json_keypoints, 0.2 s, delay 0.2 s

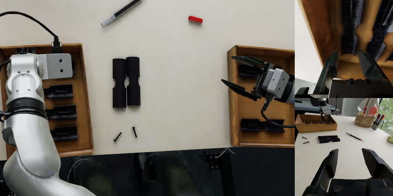R 319 -125 125, 41 88 -25, 90 -36 23, 50. L 331 306 30, 19 3 -98, -98 -9 -19, 39. Camera 161 223 847, 13 -21 -97, -2 -98 21
{"right": {"points": [269.6, -230.0, 154.3, 287.7, -112.1, 116.8, 351.1, -137.6, 132.7]}, "left": {"points": [308.9, 302.9, 147.4, 302.6, 303.2, 24.1, 359.9, 308.6, 35.1]}}

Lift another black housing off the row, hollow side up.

{"right": {"points": [269.7, -230.0, 154.3, 287.8, -112.1, 116.9, 351.1, -137.6, 132.9]}, "left": {"points": [307.3, 243.2, 211.0, 302.2, 257.1, 88.4, 355.9, 236.9, 97.7]}}
